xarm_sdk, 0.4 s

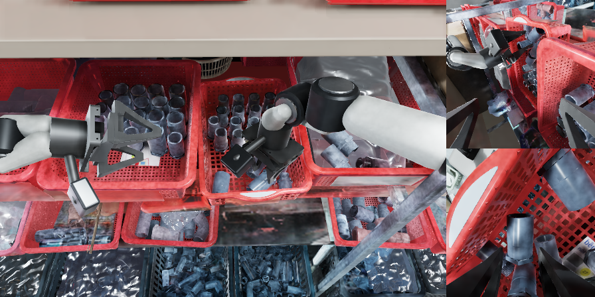R 467 -1 57, -17 7 -98, 76 64 -9, 39. L 442 210 191, 22 -86 -45, 11 48 -87, 89. Camera 139 92 600, 58 -2 -81, -2 -100 1
right.set_servo_cartesian([467.4, -1.5, 57.2, -175.0, -9.4, 129.0])
right.set_gripper_position(369)
left.set_servo_cartesian([441.5, 209.8, 190.8, -117.5, 11.7, -171.8])
left.set_gripper_position(841)

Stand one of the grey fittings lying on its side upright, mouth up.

right.set_servo_cartesian([461.7, -1.9, 40.7, -175.0, -8.6, 129.5])
right.set_gripper_position(380)
left.set_servo_cartesian([441.5, 209.8, 190.8, -117.6, 11.7, -171.8])
